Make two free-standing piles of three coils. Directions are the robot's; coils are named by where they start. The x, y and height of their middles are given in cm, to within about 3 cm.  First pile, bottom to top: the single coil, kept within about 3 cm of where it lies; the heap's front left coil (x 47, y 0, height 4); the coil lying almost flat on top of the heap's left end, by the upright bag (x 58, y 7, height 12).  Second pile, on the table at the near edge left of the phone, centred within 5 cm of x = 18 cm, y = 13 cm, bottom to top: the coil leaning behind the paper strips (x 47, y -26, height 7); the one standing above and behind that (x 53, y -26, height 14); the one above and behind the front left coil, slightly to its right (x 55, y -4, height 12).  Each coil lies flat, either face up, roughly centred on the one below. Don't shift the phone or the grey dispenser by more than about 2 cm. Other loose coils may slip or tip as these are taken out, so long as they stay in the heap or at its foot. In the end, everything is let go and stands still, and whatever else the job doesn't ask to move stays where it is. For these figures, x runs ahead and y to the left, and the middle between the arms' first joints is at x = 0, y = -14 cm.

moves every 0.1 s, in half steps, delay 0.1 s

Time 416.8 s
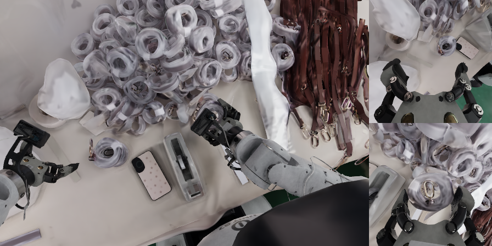C578 R516713303449563558553471579108e618698243 L417696274524582552591500458120e411628164

R401482404483460488490
R398498399482460485490
R400500400483460483490
R400504400484464486490
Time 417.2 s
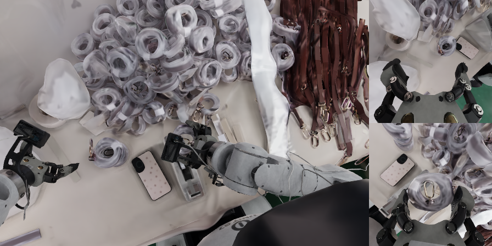C578 R497710282443576532524479595108e600699253 L417696274524582552591500458120e411628164

R405512404487466484490
R413528405490470486490e413456558
R416538403491474488490e415474518
R425560401493480491490
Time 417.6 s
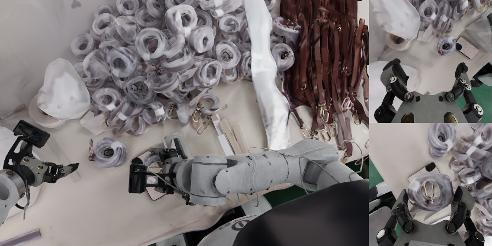C578 R476715259447584508498489599108e581692265 L417696274524582552591500458120e411628164

R432570401494486494490
R441582400494490494490
R441584398494492494490e441498464
R448582404496492494490e442492466
